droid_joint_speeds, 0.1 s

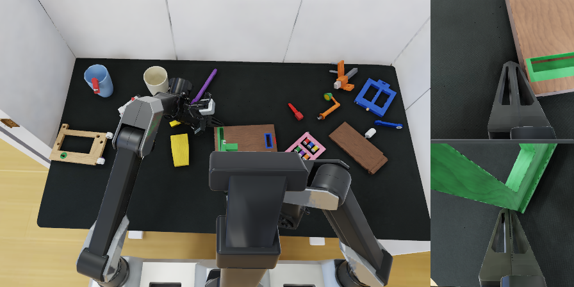R joints 61 128 -26 -65 -15 31, 218 19 27, 47 57 -67, 43 -82 -39, 0. L joints -18 150 -110 20 -56 68, 441 37 15, -8 -87 -48, -100 9 0, 0. Camera -30 40 968, 39 1 -92, 1 -100 -1

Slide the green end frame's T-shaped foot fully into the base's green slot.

[-0.09, -0.06, -0.15, 0.26, 0.10, 0.02, 1.00, 0.00, 0.00, 0.00, 0.00, 0.01, 0.00, 1.00]
